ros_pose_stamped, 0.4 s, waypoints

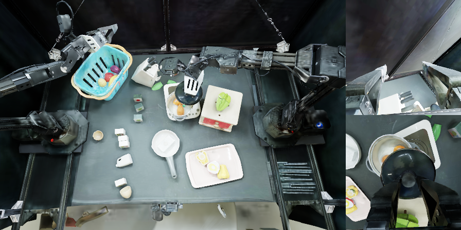R 120 -79 157, 4 20 -98, 96 -26 -1, 26. L 292 203 315, 79 -61 -5, -46 -65 60, 68. Camera -267 -13 872, 36 0 -93, -3 -100 -1
right_pose: {position: {x: 0.1202, y: -0.0789, z: 0.1566}, orientation: {x: -0.791, y: -0.604, z: -0.077, w: 0.066}}
right_gripper: {position: 0.0258}
left_pose: {position: {x: 0.2922, y: 0.2027, z: 0.3145}, orientation: {x: 0.724, y: -0.004, z: 0.550, w: 0.416}}
left_gripper: {position: 0.0676}

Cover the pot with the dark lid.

right_pose: {position: {x: 0.0892, y: -0.0427, z: 0.1329}, orientation: {x: -0.789, y: -0.603, z: -0.089, w: 0.071}}
right_gripper: {position: 0.0000}
left_pose: {position: {x: 0.2922, y: 0.2026, z: 0.3143}, orientation: {x: 0.727, y: -0.003, z: 0.549, w: 0.413}}
